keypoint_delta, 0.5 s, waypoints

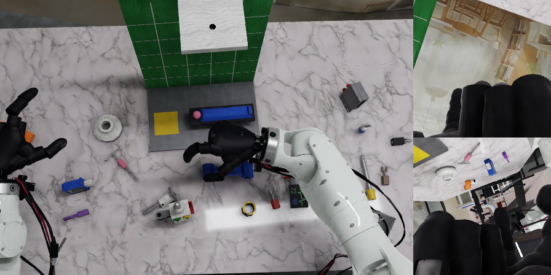R -16 944 220, -64 45 -62, 74 13 -66, 43, tips -26 -129 201, -11 -179 196, -30 -137 94, -13 -136 82, 2 -128 80. L -336 857 288, 71 48 51, -50 -16 85, 95, tips -78 105 188, -69 223 185, -29 139 85, -18 136 76, 1 130 70. Camera 1124, 0 96 29, 100 0 0

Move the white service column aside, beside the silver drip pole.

R432501480561539458575529494 L500500500500500501500500501
